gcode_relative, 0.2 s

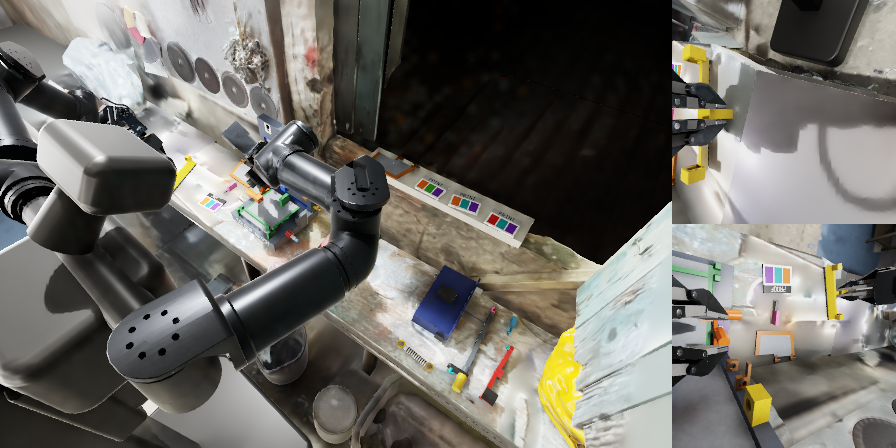R 431 181 134, 19 64 -75, 97 -1 24, 28. L 335 526 24, 22 -50 -84, 92 40 0, 10. Camera 12 -461 824, 48 41 -77, 65 -76 0

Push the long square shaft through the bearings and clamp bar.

T1 G91 G1 X0.0 Y0.0 Z0.0 A0.0 B0.0 C0.0 S29.2
T2 G91 G1 X0.4 Y-0.5 Z27.5 A0.0 B0.0 C0.0 S0.0
